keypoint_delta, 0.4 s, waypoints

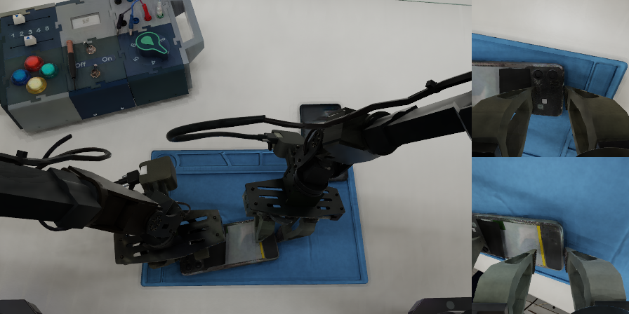R 55 689 204, -31 92 -25, 94 34 7, 32. L -76 695 179, 16 99 4, -97 17 -16, 32. Camera 715, 0 89 45, 100 0 0

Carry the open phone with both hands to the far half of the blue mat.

R497467526500500505490499504 L511468529511499506502497502
